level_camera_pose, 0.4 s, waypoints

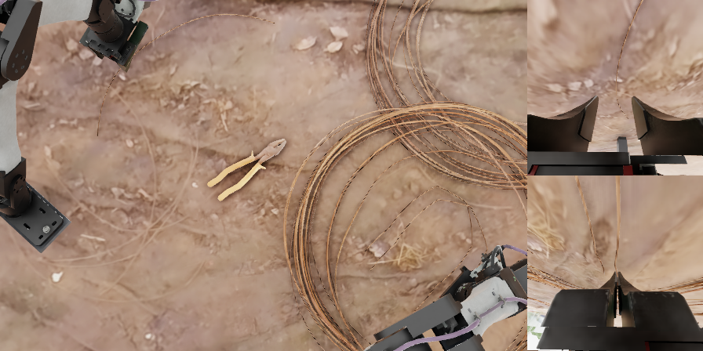R 346 1351 121, -13 99 11, 70 17 -69, 0. L -322 1306 655, 8 99 14, 86 0 -50, 60. Camera 1570, 0 96 29, 100 0 0
R587838280487599511570517431000 L419826414508599514586500450060

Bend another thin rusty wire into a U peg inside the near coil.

R587836280486599511570517431020 L420830414508599514586500449040
